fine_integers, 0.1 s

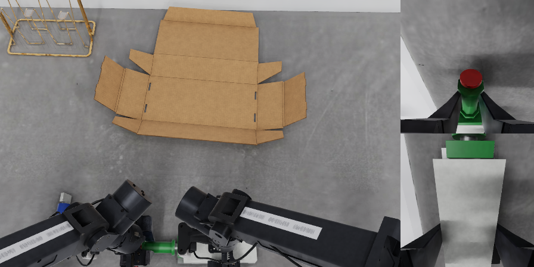R 155 -59 31, -1 -1 -100, 100 1 -1, 60. L 153 89 32, 0 -36 -93, 100 1 0, 22. Camera 1 -3 853, 45 -1 -89, 1 -100 1
15516,-5902,3099,-22053,-22323,228,6002,15339,8945,3239,20077,20288,-3827,2177

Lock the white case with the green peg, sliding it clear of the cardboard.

15570,-5745,3107,-22026,-22269,138,4814,15340,7187,3579,19908,20077,-4136,0
